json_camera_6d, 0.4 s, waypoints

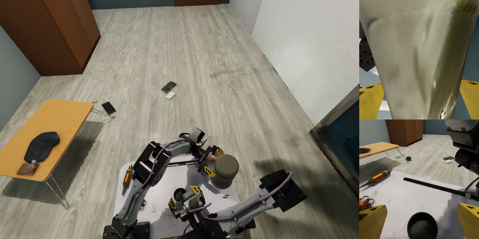R 12 313 702, -46 -54 70, 88 -40 27, 86. L 183 222 796, 80 50 -34, 60 -61 51, 93. Camera 881, -2 -62 -78
{"right": {"position": [0.012, 0.313, 0.702], "rotation": [-0.137, -0.740, -0.658, 0.876, -0.401, 0.269], "gripper": 0.086}, "left": {"position": [0.183, 0.222, 0.796], "rotation": [-0.051, 0.610, 0.791, 0.603, -0.612, 0.511], "gripper": 0.093}}

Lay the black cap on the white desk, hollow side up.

{"right": {"position": [0.013, 0.313, 0.703], "rotation": [-0.131, -0.739, -0.661, 0.878, -0.396, 0.269], "gripper": 0.086}, "left": {"position": [0.184, 0.222, 0.796], "rotation": [-0.049, 0.604, 0.796, 0.601, -0.618, 0.506], "gripper": 0.094}}
